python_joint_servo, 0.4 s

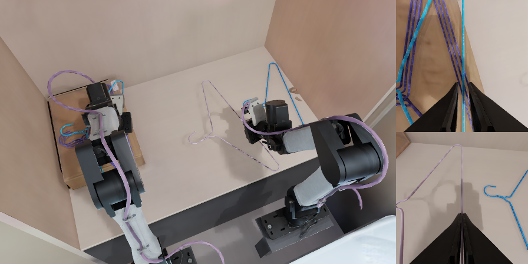R joints -8 86 21 23 -13 -11, 336 -216 81, 74 13 -66, 17 -99 -1, 3. L joints 0 115 81 -32 7 14, 466 191 107, 40 -12 -91, -27 -96 1, 17. Camera -110 143 945, 47 -19 -86, -37 -93 0
right.servo_j([-0.132, 1.498, 0.361, 0.396, -0.227, -0.197])
right.gripper.move(0.003)
left.servo_j([0.001, 2.006, 1.412, -0.559, 0.122, 0.252])
left.gripper.move(0.017)

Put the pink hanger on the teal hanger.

right.servo_j([-0.112, 1.485, 0.366, 0.381, -0.212, -0.180])
right.gripper.move(0.000)
left.servo_j([0.003, 1.925, 1.502, -0.719, 0.120, 0.244])
left.gripper.move(0.018)
